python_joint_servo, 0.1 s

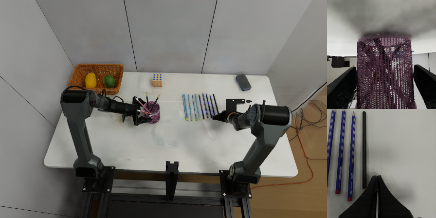R joints -3 102 -27 -20 -23 10, 348 -301 24, 65 6 -76, 11 -99 1, 0. L joints -1 120 -49 -86 58 -31, 326 99 53, 13 -86 -49, 99 16 -2, 84. Camera -191 -8 916, 53 3 -85, 3 -100 -1
right.servo_j([-0.050, 1.782, -0.469, -0.342, -0.398, 0.167])
right.gripper.move(0.000)
left.servo_j([-0.018, 2.099, -0.856, -1.493, 1.010, -0.546])
left.gripper.move(0.084)

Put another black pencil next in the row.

right.servo_j([-0.066, 1.802, -0.474, -0.379, -0.411, 0.205])
left.gripper.move(0.078)
